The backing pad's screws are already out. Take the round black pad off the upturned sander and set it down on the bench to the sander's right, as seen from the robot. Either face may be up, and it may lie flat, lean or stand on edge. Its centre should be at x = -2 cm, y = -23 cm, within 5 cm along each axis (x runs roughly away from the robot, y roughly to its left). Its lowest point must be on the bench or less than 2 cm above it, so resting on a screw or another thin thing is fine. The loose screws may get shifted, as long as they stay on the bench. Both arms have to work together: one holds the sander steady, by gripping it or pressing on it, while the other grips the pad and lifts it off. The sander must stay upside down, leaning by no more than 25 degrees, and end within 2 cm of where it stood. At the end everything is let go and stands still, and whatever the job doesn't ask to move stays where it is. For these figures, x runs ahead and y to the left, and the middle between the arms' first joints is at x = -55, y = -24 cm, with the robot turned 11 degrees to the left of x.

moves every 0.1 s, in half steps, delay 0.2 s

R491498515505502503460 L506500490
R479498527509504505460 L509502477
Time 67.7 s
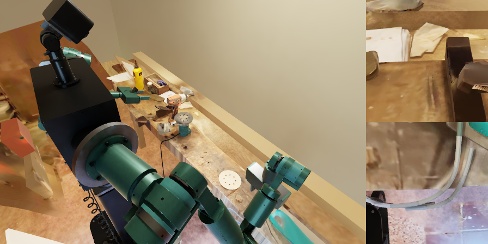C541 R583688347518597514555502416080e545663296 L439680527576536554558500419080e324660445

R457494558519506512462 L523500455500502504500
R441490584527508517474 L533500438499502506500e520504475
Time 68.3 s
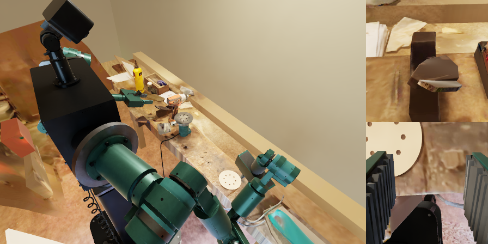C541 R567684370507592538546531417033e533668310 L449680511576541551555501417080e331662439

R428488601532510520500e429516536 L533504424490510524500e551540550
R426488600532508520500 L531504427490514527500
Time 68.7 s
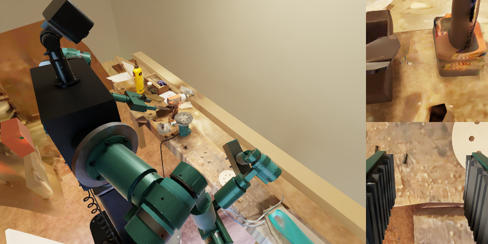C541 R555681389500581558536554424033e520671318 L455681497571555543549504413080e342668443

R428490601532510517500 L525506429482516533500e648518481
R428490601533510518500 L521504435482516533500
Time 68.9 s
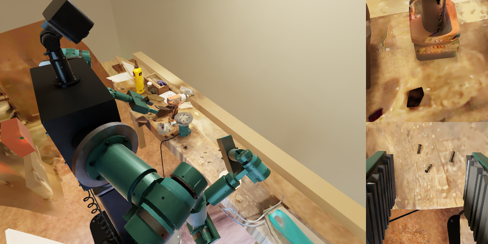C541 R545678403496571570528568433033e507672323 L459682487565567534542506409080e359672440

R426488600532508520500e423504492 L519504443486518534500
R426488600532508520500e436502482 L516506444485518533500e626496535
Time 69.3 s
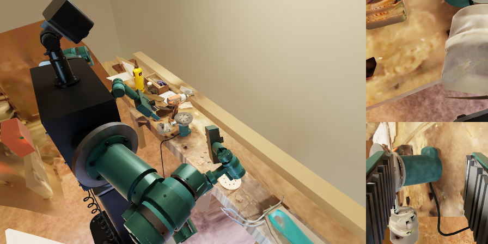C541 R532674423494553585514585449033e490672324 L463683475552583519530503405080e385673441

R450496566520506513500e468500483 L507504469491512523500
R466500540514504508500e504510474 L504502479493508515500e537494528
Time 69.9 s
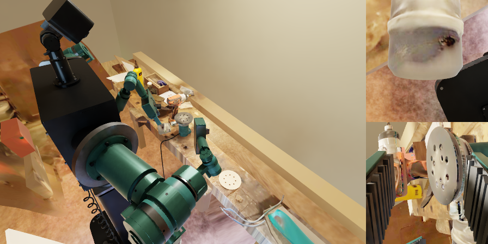C541 R520671441494533594502595467033e480672321 L466684467535594506519499402080e404670450

R498506499 L496502500
R498508499 L496504500
R498506499 L496504500
L494502499
L494502499
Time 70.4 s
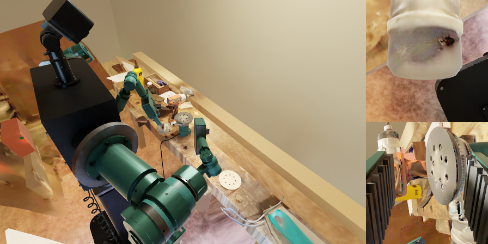C541 R520671441494533594501594467033e480672321 L466684467535594506519499402080e404670449

L496502500
L496502500
L496504500
L494504499
R495502504 L492508498
R490504508 L491512499
R479510515e521508485 L488524497501502503500e472514530
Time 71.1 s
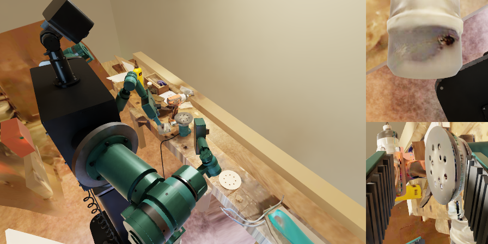C541 R520672441494533594502594467033e480672321 L466685466534594506519499402080e404670449

R470514522e527510479 L484534495e461520540
R469520523498498499500 L487540499
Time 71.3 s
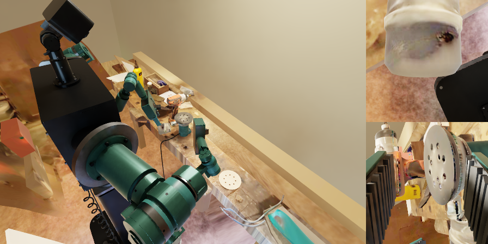C541 R517673443494533594501594467033e481672320 L466686466534594506519499402080e401671452

R470518526 L492544498
R472518530e517502499 L500552500e457514532
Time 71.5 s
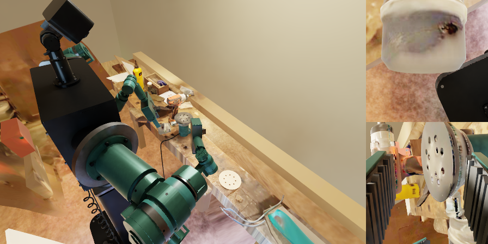C541 R514675445494534594501594466033e482673318 L465690466534594506519499402080e397673454

R474520531e529504495 L506556501e462512542
R481522531 L510550504
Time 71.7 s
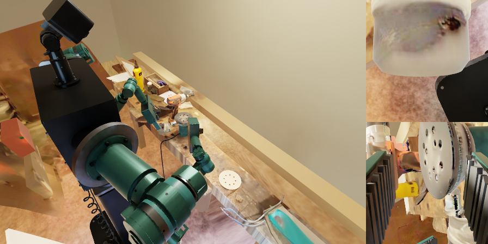C541 R510677448493533594501594467033e483673319 L465695466534594506519499402080e393674457

R484520530 L508544502
R489514521e528502503 L503530502
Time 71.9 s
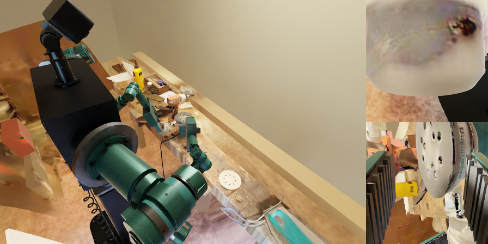C541 R509679451494534594501594466033e484673318 L466699467534594506519500402080e391675460

R495510516e540504496 L499520502e491502530
R500506507 L498510499502502501495e495502527
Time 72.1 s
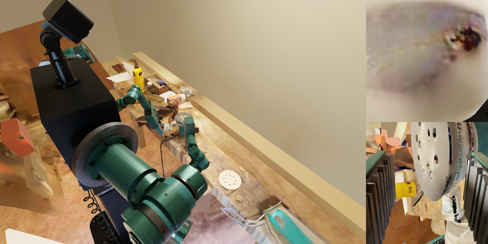C541 R507681454493533594501594467033e486673319 L468704466534594506519499402080e389676462

L494504501502502501495
L496502500500500500492
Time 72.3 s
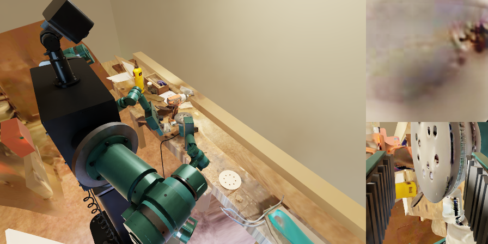C541 R507681455493534594501594466033e489673319 L468705466534594506519499402079e388676463

L496504500502500501492
L496502500501500503492
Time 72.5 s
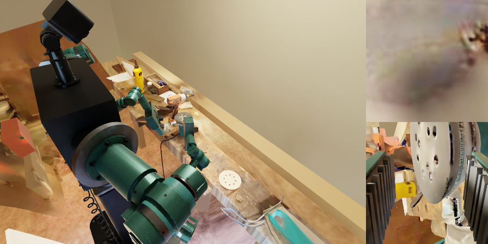C541 R507682455493534594502594466033e489673319 L468705467534594506518499402072e388676465

L496502500499500502492
L496502500500500500495
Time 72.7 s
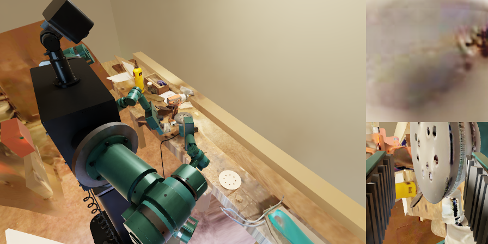C541 R507682455493534594502594466033e489673319 L468705467534594506518500402069e388676465

L494502499502500501495
L496502500502500501506
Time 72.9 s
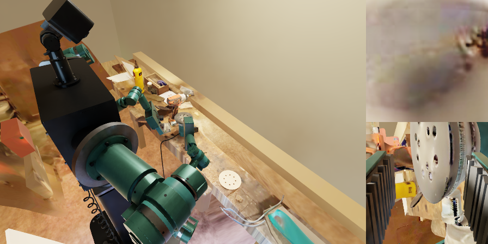C541 R507682455493534594502594466033e489673319 L468705467534594506518500402069e389676465

L497502498
L495502497
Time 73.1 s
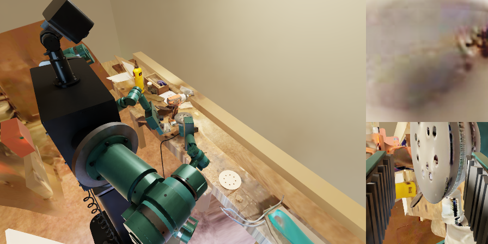C541 R507682455493534594502594466033e489673319 L468705467534594506518500402069e388676464

L494504499
L496504500
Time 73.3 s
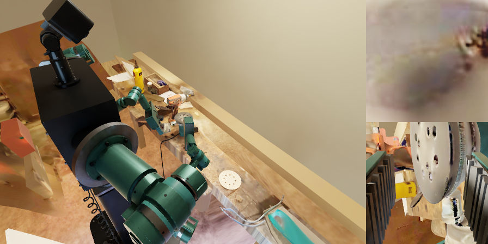C541 R507682455493534594502594466033e489673319 L468705467534594506519500402069e388676464

L496502500
L496502500
L496502500
L496502500
L496502500
L494502499
L494502499
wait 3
R500504504497500501495
R496510510497500501495
R496518518
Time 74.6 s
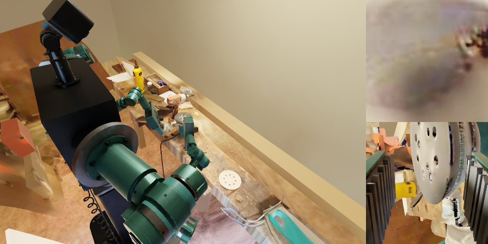C541 R507682455493535594502594466030e489673319 L468705467534594506519500402069e388676464

R496524526e535498508
R495522527e542498507
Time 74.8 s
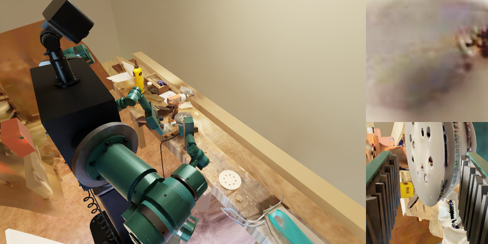C541 R507684456493535593501594465028e490673320 L468705467534594506519500402069e388676464

R499522525
R498516522
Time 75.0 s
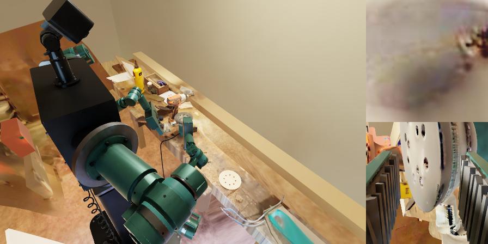C541 R506687460493535594501594465028e493672322 L468705467534594506519500402069e388676464

R498510518
R500506512
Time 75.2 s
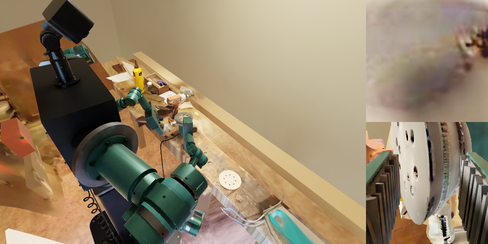C541 R506688462493535593501594465028e495672322 L468705467534594506519500402069e388676464

R500502507e523498500
R500500504500500500495e523500498
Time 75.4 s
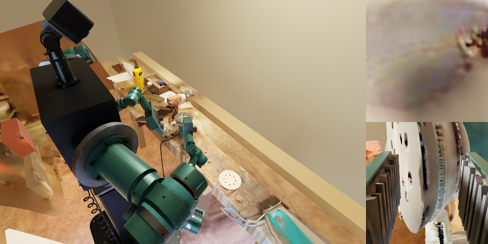C541 R506690464494535593501594465028e496671324 L468705467534594506519500402069e388676464

R502500501501500498495
R500502500500500500492
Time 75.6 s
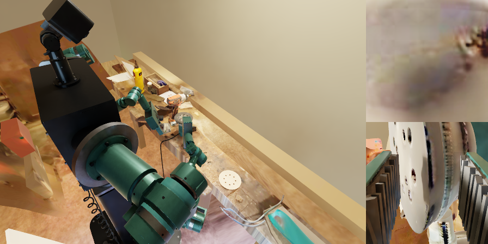C541 R505689464493535594501594465025e498671324 L468705467534594506519500402069e388676464

R500502500500500500492
R500500500500500500492
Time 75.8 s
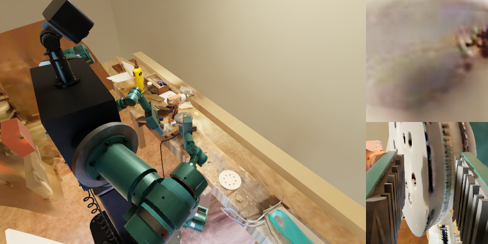C541 R506689464493534594501594466022e498671324 L468705467534594506519500402069e388676464

R500498500500500500493
R500500500500500500494
